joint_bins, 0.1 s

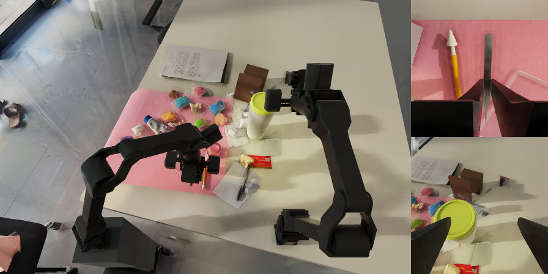R joints -1 71 74 -44 0 0, 357 -317 283, 76 -2 -65, -3 -100 1, 86. L joints -55 119 88 -59 0 134, 225 -8 34, 0 -1 -100, 15 99 0, 7. Camera -125 -46 856, 51 -1 -86, -2 -100 0

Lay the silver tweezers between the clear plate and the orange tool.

128 128 128 128 128 128 255 128 129 127 129 128 128 6
